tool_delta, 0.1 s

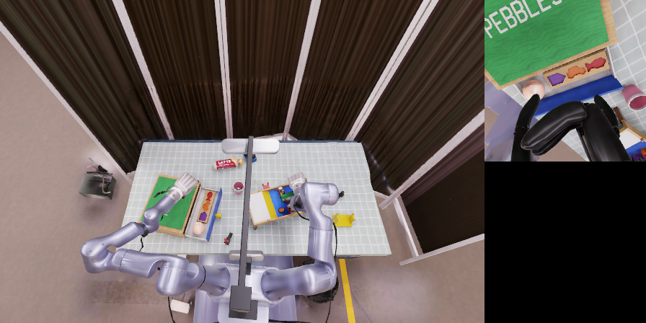R 267 1186 528, -5 96 -28, -19 27 94, 20, tips -27 95 106, -49 112 132, -43 80 79, -55 82 65, -70 76 55. L -263 1137 513, 14 98 -10, 58 0 81, 70, tips 32 81 127, 50 137 140, 44 69 83, 55 73 67, 70 70 57. Camera 1348, -1 86 51, 100 1 0

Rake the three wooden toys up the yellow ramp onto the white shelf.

R480501497499500500480i500499500 L500500500500500500503t500500500i500500500
